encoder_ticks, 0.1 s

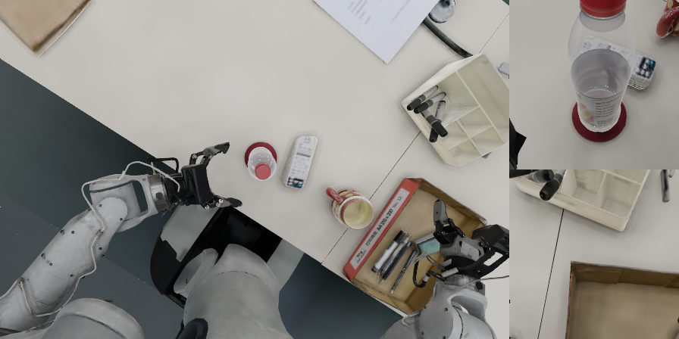R joints -88 -74 91 -127 -73 0 63, 462 -240 203, 83 14 -54, 17 -99 0, 120. L joints 143 -64 -108 -131 73 -37 7, 245 208 186, 70 -66 -28, -68 -73 1, 117. Camera 357 239 803, -13 -9 -99, 58 -82 0
1044,1202,3084,599,1213,2049,2763,120,3674,1321,820,560,2884,1625,2127,117

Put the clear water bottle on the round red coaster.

1044,1202,3084,599,1213,2049,2763,120,3757,1321,730,498,2834,1604,2118,119
